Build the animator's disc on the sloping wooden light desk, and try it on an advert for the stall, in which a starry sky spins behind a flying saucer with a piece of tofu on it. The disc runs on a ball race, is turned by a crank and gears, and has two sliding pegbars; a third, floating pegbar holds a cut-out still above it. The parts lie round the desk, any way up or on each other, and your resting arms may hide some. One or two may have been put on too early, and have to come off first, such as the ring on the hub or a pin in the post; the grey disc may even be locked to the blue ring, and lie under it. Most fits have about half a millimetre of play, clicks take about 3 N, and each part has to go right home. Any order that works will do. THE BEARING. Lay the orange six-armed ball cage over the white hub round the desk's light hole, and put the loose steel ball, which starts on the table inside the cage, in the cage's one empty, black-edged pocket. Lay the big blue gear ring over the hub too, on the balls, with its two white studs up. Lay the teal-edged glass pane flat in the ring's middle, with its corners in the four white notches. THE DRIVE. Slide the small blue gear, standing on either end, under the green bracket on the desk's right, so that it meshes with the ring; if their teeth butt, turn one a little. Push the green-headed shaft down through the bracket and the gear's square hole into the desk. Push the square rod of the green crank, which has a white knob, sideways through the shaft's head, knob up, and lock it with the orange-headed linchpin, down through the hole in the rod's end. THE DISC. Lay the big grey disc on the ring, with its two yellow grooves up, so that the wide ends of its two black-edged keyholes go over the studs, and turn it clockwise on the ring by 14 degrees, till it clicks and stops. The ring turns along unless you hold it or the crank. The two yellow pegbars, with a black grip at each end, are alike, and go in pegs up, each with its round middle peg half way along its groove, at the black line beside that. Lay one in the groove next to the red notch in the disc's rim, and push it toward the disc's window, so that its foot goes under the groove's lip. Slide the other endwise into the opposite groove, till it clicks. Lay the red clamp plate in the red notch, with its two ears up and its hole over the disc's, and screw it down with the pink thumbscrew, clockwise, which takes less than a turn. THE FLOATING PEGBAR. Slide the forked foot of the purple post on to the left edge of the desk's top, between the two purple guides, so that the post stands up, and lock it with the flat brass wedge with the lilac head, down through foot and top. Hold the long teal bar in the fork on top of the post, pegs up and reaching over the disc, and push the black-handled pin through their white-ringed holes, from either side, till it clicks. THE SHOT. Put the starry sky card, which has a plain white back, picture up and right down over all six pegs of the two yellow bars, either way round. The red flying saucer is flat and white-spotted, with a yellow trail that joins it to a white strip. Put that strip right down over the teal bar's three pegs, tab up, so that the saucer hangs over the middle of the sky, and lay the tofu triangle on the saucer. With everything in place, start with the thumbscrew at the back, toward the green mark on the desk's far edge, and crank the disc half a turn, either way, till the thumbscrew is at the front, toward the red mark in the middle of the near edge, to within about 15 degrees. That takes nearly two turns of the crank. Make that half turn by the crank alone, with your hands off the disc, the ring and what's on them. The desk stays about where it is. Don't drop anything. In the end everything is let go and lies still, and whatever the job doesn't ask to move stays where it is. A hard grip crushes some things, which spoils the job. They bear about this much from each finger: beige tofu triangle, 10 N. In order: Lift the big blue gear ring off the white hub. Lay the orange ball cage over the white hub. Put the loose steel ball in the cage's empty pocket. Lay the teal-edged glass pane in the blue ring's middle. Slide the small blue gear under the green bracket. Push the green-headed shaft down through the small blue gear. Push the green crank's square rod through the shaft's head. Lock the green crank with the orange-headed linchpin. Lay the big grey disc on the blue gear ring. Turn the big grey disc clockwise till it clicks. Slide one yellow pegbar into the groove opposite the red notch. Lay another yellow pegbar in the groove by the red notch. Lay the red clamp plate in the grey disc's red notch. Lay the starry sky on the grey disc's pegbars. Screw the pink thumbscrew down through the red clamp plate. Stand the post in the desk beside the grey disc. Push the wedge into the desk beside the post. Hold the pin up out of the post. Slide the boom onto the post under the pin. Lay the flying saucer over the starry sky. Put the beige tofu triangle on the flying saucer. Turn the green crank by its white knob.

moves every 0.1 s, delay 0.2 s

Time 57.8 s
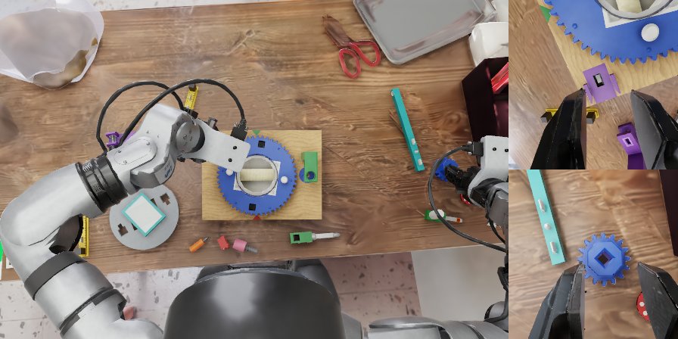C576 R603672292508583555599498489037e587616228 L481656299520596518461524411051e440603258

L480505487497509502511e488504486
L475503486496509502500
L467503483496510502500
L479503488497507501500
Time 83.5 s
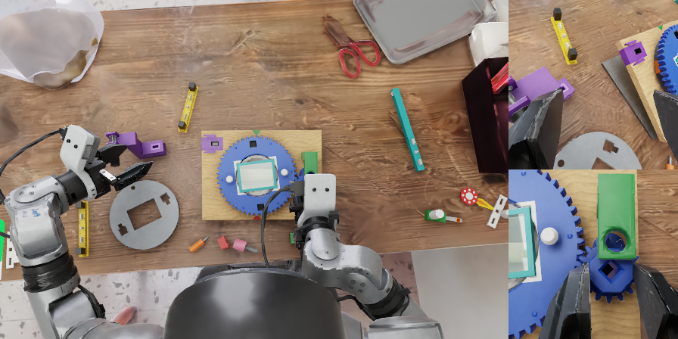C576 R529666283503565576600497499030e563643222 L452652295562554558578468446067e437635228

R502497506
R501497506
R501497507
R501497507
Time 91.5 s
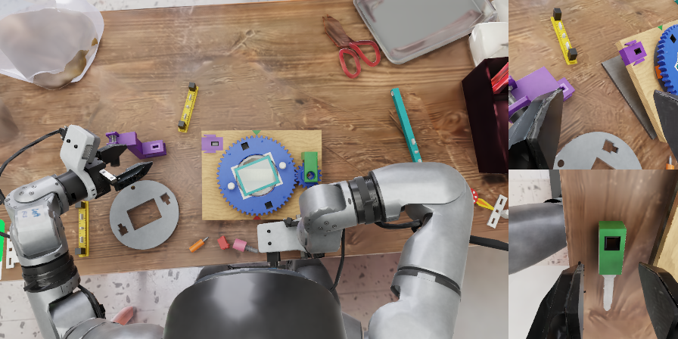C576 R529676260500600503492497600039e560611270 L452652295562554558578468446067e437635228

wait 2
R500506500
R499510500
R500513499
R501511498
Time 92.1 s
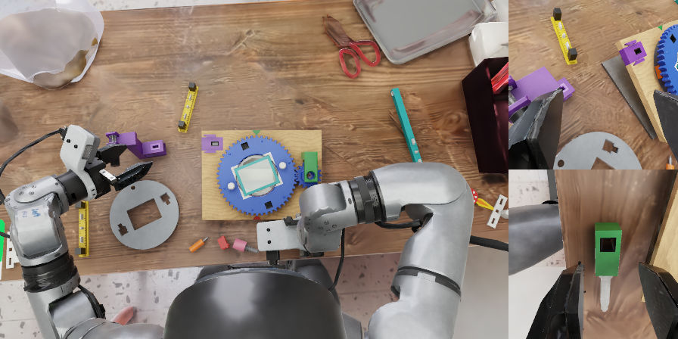C576 R528677261499600503493496600039e560611270 L452652295562554558578468446067e437635228

R501508498e497498502
R501507498e497497502
R502508497
R501509496
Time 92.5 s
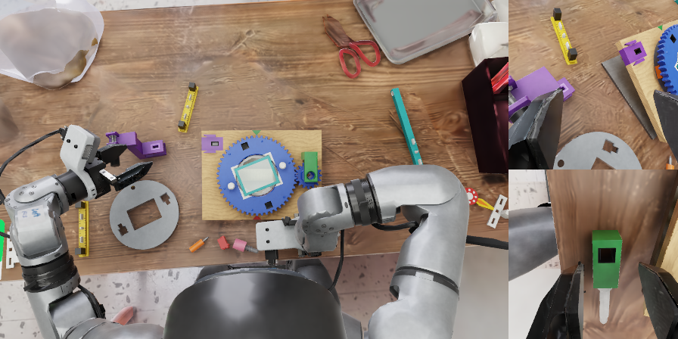C576 R528680261499600504493496600039e559612270 L452652295562554558578468446067e437635228

R501509497
R501507497
R502504498
R502502497
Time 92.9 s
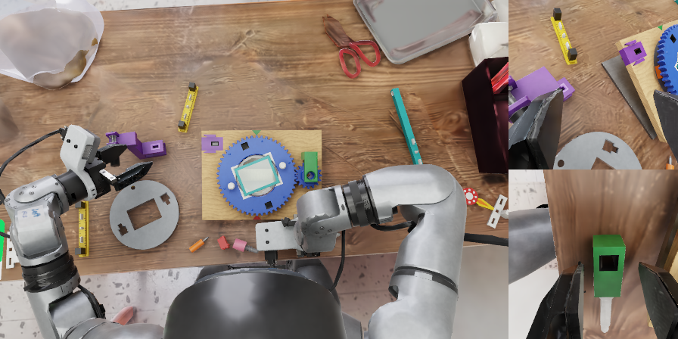C576 R528682261499600504493496600039e558613270 L452652295562554558578468446067e437635228

R502502497
R502502497
R502502497499499499461
R501501498499500500461
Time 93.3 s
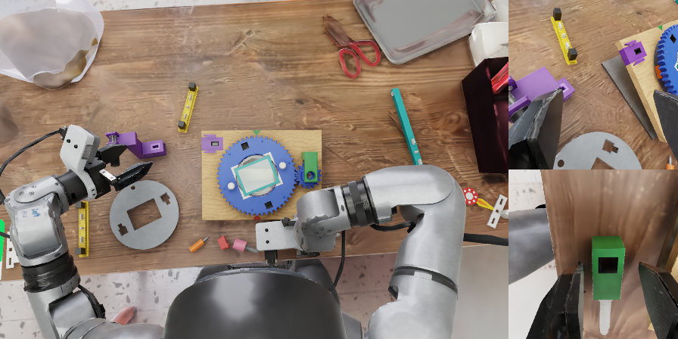C576 R528683261499600504493496600039e558613270 L452652295562554558578468446067e437635228

R500501498499500500477
R500500499500500500481
R500500499500500500481
R500500499500500500481
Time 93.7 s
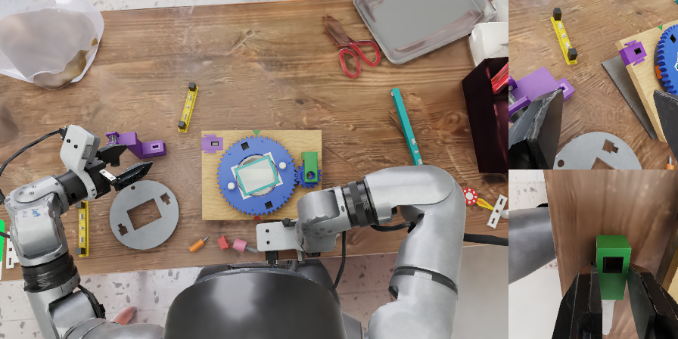C576 R528683261499600503492497600020e559613270 L452652295562554558578468446067e437635228

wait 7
R500488499500500501490
R500475500501501503490
R499465504504503510490
R498463507508504516490
R496466507510504520490
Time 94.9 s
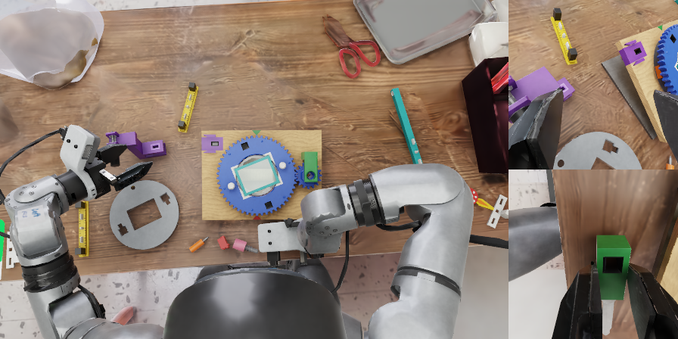C576 R529677261496600505495495600020e563609268 L452652295562554558578468446067e437635228

R492469509511503521490
R492472511511503522490
R492473512512503522490
R492474513513503522490
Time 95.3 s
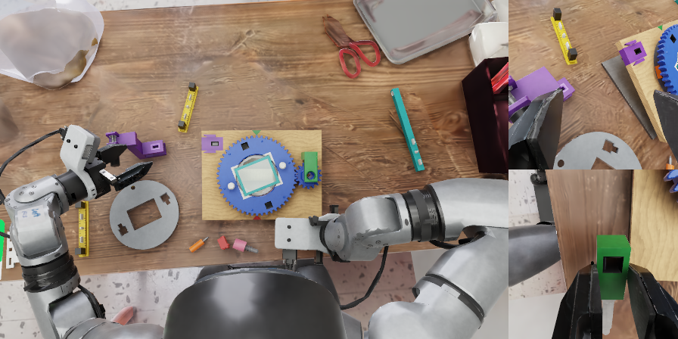C576 R530667263475596515505486599020e576600259 L452652295562554558578468446067e437635228

R491473513513503522490
R492475510512503521490
R492477504511502521490
R493479501510502521490
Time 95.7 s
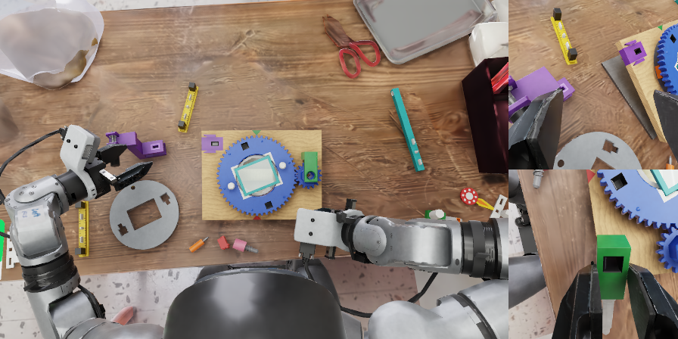C576 R530658268455583532518474595020e585592245 L452652295562554558578468446067e437635228

R494478504511503521490
R496477509512503521490
R498477510512504521490
R499478510512504520490
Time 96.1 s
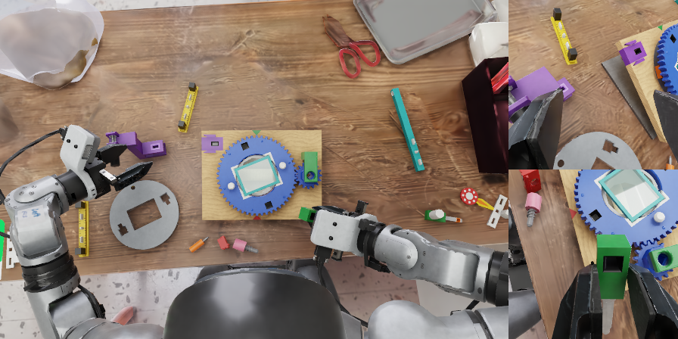C576 R528652269438566542530471591020e587587236 L452652295562554558578468446067e437635228

R500479509511505520490
R501480509511505520490
R501481508511505520490
R502482509511505520490
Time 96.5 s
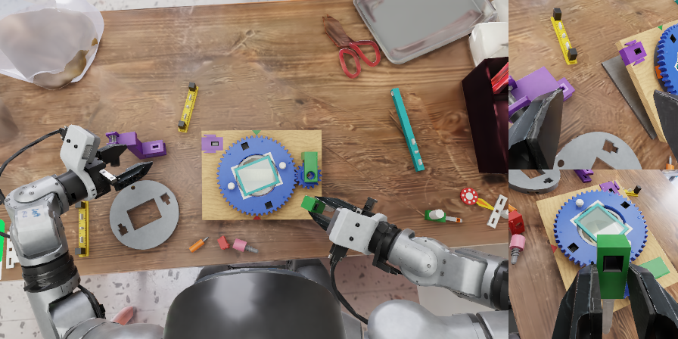C576 R528645273427543554544469584020e587589235 L452652295562554558578468446067e437635228

R503483508511506520490
R504484509510506519490
R504484508510506519490
R504486509510505518490
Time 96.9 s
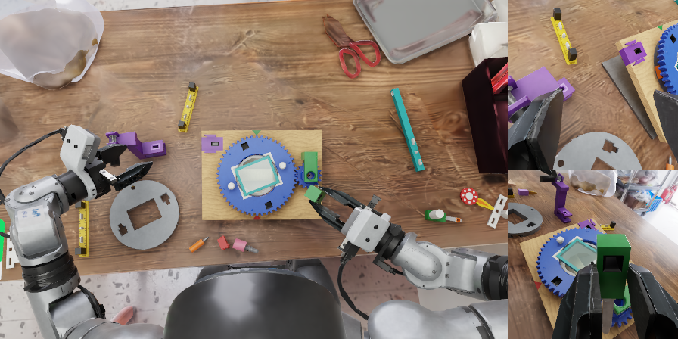C576 R528640276424517563558472577020e587595239 L452652295562554558578468446067e437635228

R503487508510505517490
R504490508509504514490
R504493507508503512490
R503497506507503509490
